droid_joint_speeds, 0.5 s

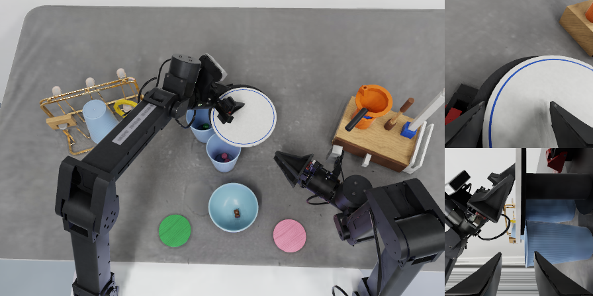R joints 15 107 17 93 -41 91, 315 -102 121, 56 83 0, 0 0 -100, 28. L joints -22 118 93 -20 30 15, 469 7 133, 36 -70 -62, -81 -57 18, 57. Camera -2 2 976, 37 3 -93, 2 -100 -2

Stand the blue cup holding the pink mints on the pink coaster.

[0.00, 0.00, 0.00, 0.00, 0.00, 0.00, 0.70, -0.05, -0.07, -0.11, 0.06, -0.05, -0.07, 0.38]
